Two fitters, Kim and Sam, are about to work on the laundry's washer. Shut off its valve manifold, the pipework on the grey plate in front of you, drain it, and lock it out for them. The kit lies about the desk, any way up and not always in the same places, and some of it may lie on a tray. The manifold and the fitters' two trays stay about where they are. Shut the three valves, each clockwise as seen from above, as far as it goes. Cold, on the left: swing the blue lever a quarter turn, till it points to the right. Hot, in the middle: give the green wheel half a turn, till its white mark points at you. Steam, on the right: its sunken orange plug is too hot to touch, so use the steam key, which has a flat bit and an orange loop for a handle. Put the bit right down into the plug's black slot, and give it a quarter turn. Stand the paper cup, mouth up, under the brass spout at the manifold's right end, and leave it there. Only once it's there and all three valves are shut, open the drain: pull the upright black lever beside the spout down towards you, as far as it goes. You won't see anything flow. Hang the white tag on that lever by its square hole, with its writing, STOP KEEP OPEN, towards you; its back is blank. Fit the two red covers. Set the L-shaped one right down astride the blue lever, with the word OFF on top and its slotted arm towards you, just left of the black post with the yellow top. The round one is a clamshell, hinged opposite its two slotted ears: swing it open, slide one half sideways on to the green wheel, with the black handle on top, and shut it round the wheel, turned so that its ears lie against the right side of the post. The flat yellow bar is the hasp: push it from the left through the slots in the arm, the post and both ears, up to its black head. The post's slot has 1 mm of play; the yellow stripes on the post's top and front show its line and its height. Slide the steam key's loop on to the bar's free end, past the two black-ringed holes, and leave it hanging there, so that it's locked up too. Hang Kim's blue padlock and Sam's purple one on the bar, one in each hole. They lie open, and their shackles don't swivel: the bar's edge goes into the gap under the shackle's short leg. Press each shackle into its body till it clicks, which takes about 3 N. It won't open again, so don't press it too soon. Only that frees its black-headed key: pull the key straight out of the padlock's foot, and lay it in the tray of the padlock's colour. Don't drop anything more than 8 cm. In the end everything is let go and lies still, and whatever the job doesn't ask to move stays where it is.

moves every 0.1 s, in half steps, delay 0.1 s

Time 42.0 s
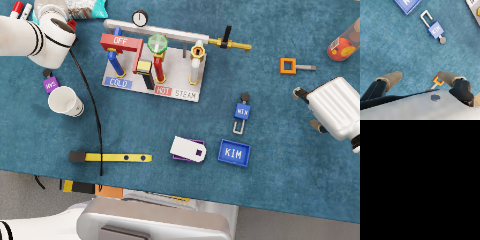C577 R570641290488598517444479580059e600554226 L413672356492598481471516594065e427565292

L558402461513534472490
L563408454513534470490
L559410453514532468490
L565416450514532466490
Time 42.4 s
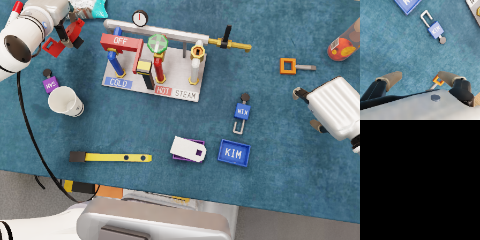C577 R570641290488598517444479580059e600554226 L426654345510599488497512599065e411546287

L566422448512534466490
R452502504486496520500 L574434443512538464490
R402504509471492542500 L577446437514540462490
R381504512467490546500 L584464428512540462490
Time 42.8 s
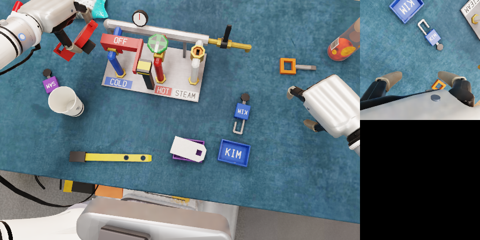C577 R563641291477597509445479581059e599554229 L442640333535593490524501597065e393541277

R384508510467490544500 L586474427512542462490
R382508510465488546500 L594484425511544458490
R387510511467488546500 L592494425513544458490
R384510510467488546500 L595496420513544458490
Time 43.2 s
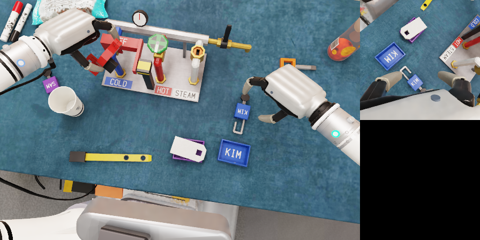C577 R538642294445581483446480582059e595560241 L460635318557580483548483586065e383553271

R384510510467488546500 L595494418515544456490
R384510510467488544500 L595492414515544452490
R382508510469490546500 L592492413514542450490
R381506512469490546500 L588488411518542448490
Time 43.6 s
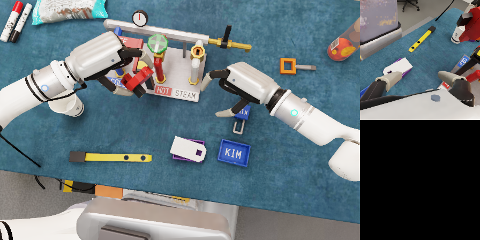C577 R514644296423550460446483583059e587574252 L479633303574561471562457566065e385575274

R381504512467488546500 L586486409518542446490
R432502506483494526500 L554490441510524467490
R480502498499498506500 L521492475503508488490
L502496500
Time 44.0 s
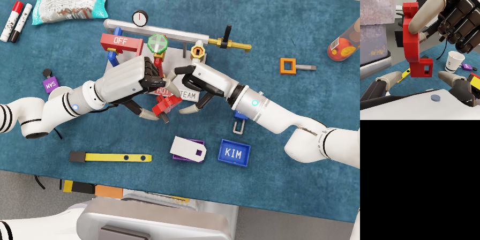C577 R496644297417523449445485582059e575588258 L492632289581542458559435548065e397596274

L502498498
L502496498
hold
hold
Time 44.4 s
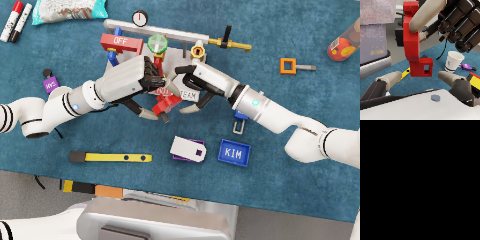C577 R496644298417523449445484582059e575588258 L492632289581542458558435548065e397596274

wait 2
R487506495504502498500
R475510491505504493500
R472508487
R479506490
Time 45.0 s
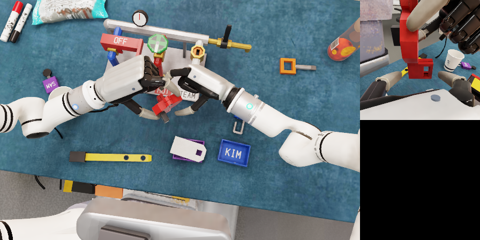C577 R493645296417526451446483583059e576588258 L492631289581541458558434548065e397596274

R485506492
R487504489
R494502497
hold
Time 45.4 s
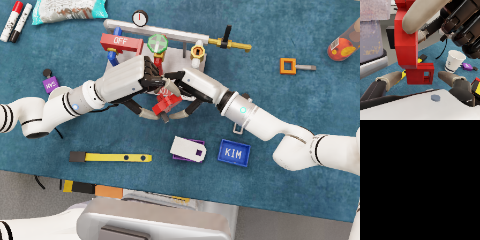C577 R490646295417526451447484583059e575589258 L492631289581541458558434548065e397596274

hold
hold
R498502500500500500460
R498502500500500500460
R500500500500500500462
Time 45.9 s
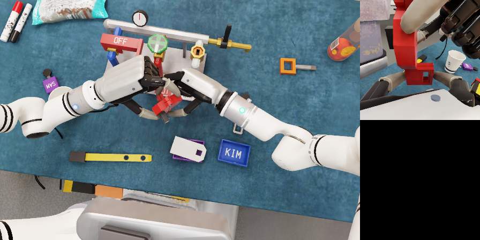C577 R490646295416526451447484583041e575589258 L492631289581541458558434548065e397596274

R500500498500500500463
R500500498500500500463
hold
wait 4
L500500500500500500526
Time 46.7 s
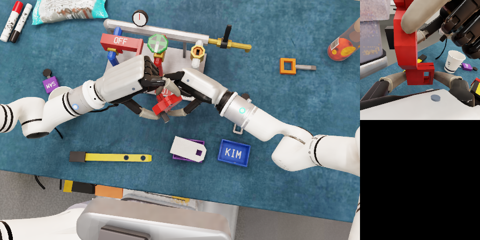C577 R490646295416526452447484583041e575589257 L492631289581541458558434548065e397596274

L500500500500500500526
L500502500500500500517
L500502502500500500506
hold
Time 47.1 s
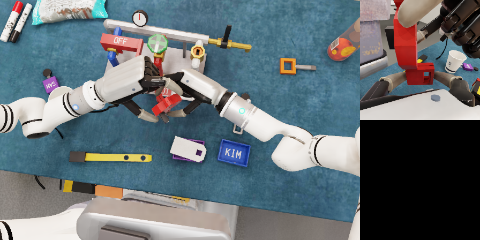C577 R490646294417526451447484583041e575589257 L492631289581541458558434548080e397596274

hold
hold
L485494508
L472486515
L458482523
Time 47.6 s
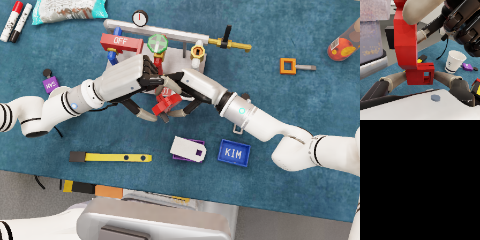C577 R490646294416526451447484583041e575589257 L490630290581541458558434548080e397595275

L450480524
L468488516
L489498505
hold
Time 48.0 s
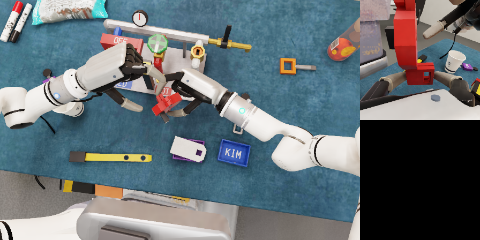C577 R490646295416526451447484583041e575589257 L483627294581541458558434548080e393591275

hold
R485514490481512494490 L462490523509494505460
R469526479460524489490 L427478547519488508460
R460528468448526488490 L416476540536484514476
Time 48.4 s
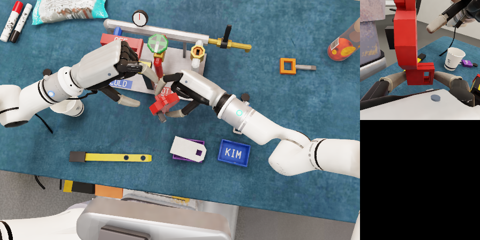C577 R488648294414525455452492587041e576588257 L479626296581544462558433546053e391589274

R460526470446528488490 L424480519547486521495
R458524471446528490490 L445490480549492524500
R458522469445530492490 L463498456552496528500
R456524469447530492490 L478506432550500530500
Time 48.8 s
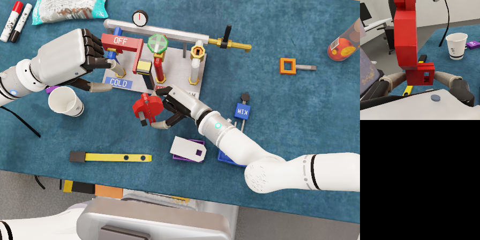C577 R480655288409521465472528592041e577588256 L465623298575565489565429527038e382577270

R456526471449530492490 L482508430552500532500
R458526471450528490490 L487512425550500532500
R458526469450526488490 L489514427550500532500
R474514481471514493490 L492518430548498533500
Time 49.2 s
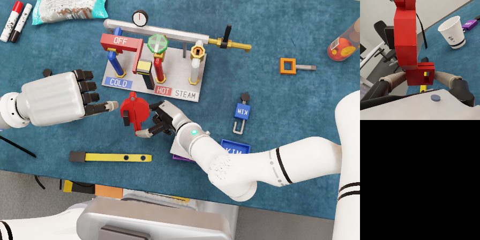C577 R472661283404518479494561579041e565586266 L463624283558579520580441500038e375566263

R489502491492504499490 L492520434550496532500
L497524442550492530500
R496498496 L502530451550490528500
R496498496 L507538473549486524500
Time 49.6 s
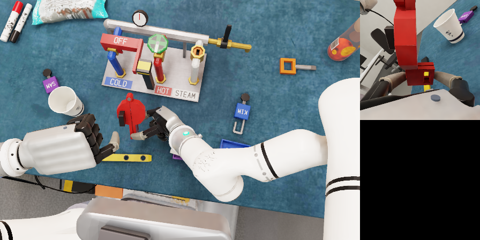C577 R471662282403519482499568574041e560586269 L462628271538574555592464484038e369563251

R496498496 L511544489549484522500
R496498496 L507556521549488522500
R496498496 L504564548551490524500
L502540536530494515500
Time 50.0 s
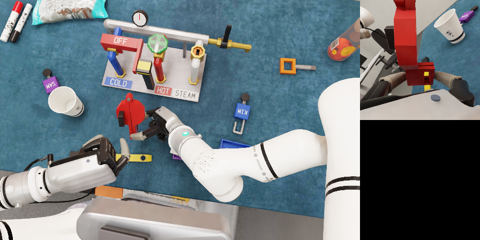C577 R470662281403518481499568574041e559586269 L463638273520552583598489483038e366575238

L505510507
hold
hold
L506504513
L507512527502502502500
